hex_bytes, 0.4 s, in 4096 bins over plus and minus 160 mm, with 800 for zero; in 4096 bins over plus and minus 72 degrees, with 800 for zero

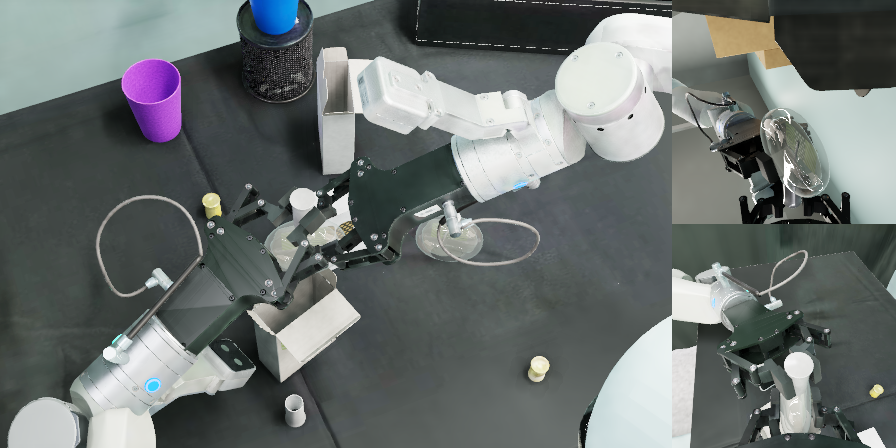R -15 739 451, -85 51 -13, -15 0 99, 28. L -29 700 447, 71 -35 61, -65 0 76, 16. Camera 961, 0 85 53, 100 0 0

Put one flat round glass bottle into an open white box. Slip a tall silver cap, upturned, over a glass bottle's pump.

800800800800800800FFF7FB8077FE80080080087E
